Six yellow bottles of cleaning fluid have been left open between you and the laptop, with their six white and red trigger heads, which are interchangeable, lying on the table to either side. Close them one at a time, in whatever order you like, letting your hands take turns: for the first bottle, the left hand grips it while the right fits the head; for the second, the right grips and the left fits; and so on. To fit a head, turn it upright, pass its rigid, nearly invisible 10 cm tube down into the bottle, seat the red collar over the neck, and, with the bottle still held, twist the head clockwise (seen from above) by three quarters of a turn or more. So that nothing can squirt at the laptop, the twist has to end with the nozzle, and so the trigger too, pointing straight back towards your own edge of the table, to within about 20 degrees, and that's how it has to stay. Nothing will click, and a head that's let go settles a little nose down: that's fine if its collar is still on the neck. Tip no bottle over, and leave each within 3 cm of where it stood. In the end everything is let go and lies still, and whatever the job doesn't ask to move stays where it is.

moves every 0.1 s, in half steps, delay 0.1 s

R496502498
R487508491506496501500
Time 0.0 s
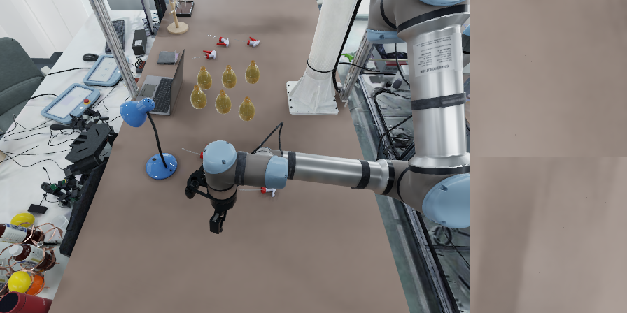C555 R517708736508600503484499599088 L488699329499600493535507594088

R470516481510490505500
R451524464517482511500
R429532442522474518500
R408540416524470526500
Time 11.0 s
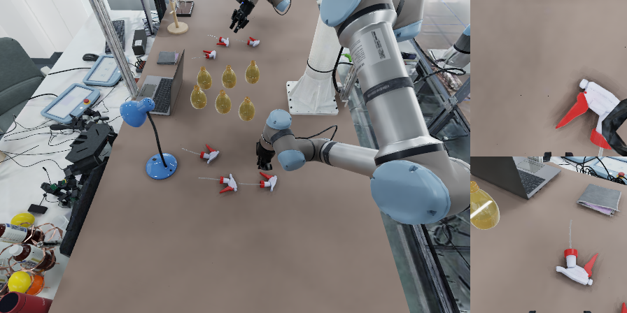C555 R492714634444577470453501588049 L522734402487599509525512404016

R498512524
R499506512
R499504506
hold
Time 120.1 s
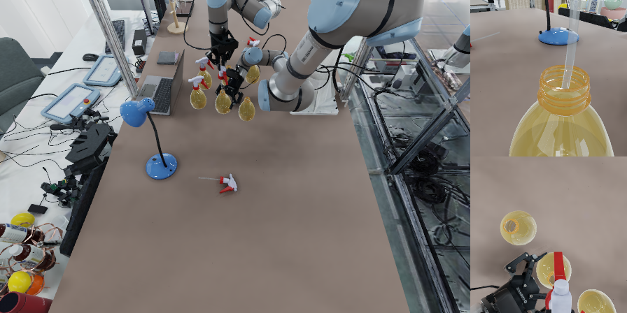C555 R480691504500600500411500454017 L478747503454553429416500554083

R502612502
R502564502
R502532502
R500516502
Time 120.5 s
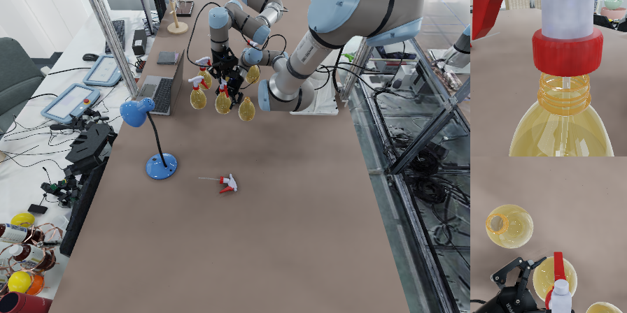C555 R480707504500600500411500454017 L478747503454553429416500554083

R500508502
hold
hold
hold
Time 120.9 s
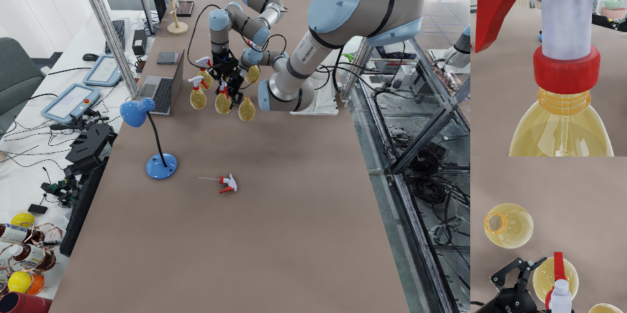C555 R480708505500600500411500454017 L478747503454553429416500554083

hold
hold
hold
R500496498
R500496498
R500496496
R500496496
R500496496
R498496496
R498496498
R498498498
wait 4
R498502502
hold
R498506502
R500508502
R500510502
R500512502
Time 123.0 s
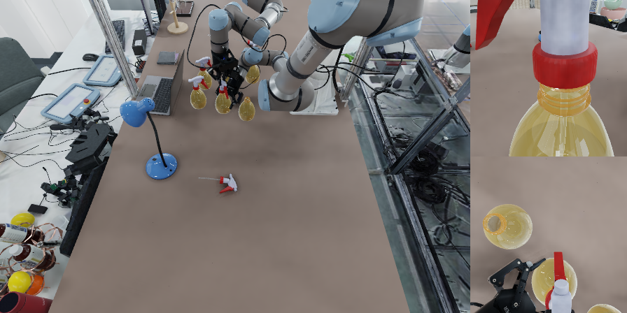C555 R480708504500600500411500454017 L478747504454553429416500554083

R502514504
R502514504
R502516504
R504516504
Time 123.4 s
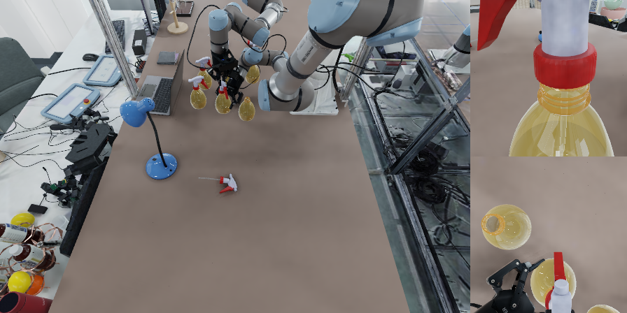C555 R480708504500600499411499454017 L478747504454553429416500554083

R505518506
R505518508502546498490
R505516508502592498490
R500500500500500500490 L500500500
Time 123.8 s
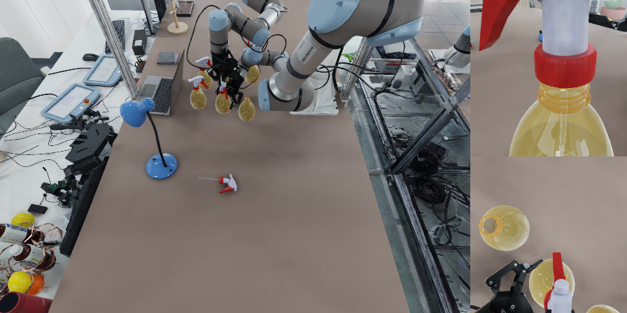C555 R480709504499600499409499459018 L478747504454553429416500554083

R500500500500500500490
R500496498500476500490
R500496496500472500490
R500496496500482500490
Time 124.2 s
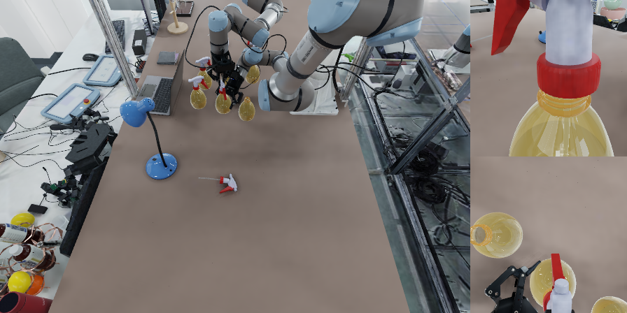C555 R479709504500600499405499468018 L478747504454553429416500554083

R500496498500490500490
hold
hold
hold
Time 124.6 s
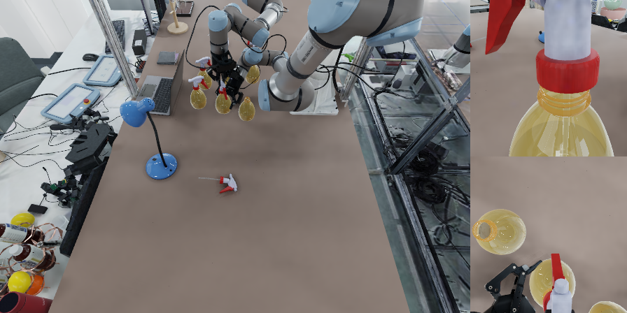C555 R479709504500600499407499463018 L478747503454553429416500554083

hold
hold
R502498500498496500490
R504496502496486502490
R506494501494482503490
